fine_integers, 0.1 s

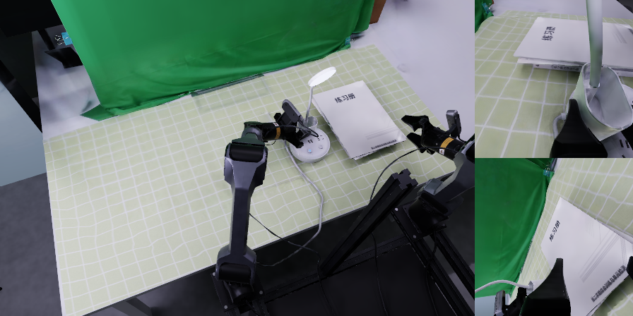R 239 -366 121, 89 14 -44, -36 -40 -84, 76. L 383 -75 59, 11 -88 -46, -99 -14 3, 41. Camera -208 366 1040, 49 -17 -86, -33 -94 0
23927,-36590,12074,-19064,11298,-10644,7635,38268,-7480,5940,16876,-14323,9925,4115

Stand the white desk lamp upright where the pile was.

24274,-36935,12841,-19125,10961,-11045,7650,38472,-7777,6056,17044,-14402,9942,0
